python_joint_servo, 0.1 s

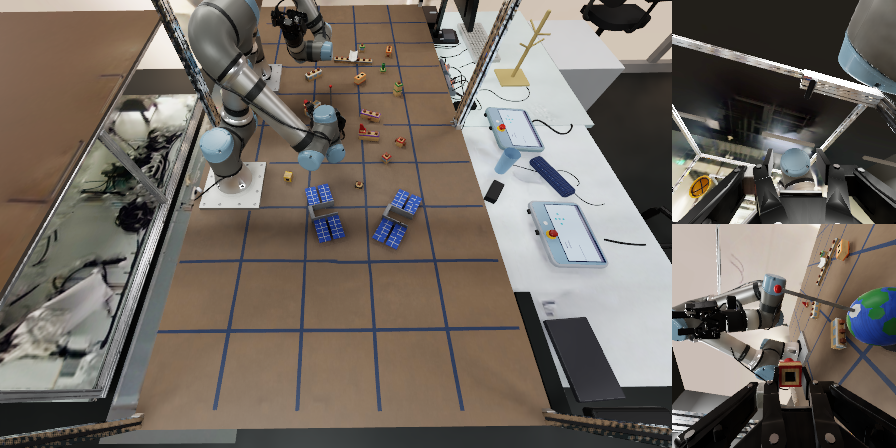R joints 73 -75 123 -57 -39 -97, 320 -112 188, -34 94 -9, 26 0 -97, 31. L joints -96 -114 -125 -211 56 -101, 247 58 470, -6 -55 83, -96 25 10, 57. Camera 434 -1131 991, -1 49 -87, 100 -1 -1
right.servo_j([1.279, -1.309, 2.139, -0.995, -0.674, -1.691])
right.gripper.move(0.031)
left.servo_j([-1.680, -1.996, -2.174, -3.677, 0.969, -1.755])
left.gripper.move(0.057)

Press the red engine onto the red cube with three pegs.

right.gripper.move(0.000)
left.servo_j([-1.686, -2.008, -2.202, -3.745, 0.947, -1.819])
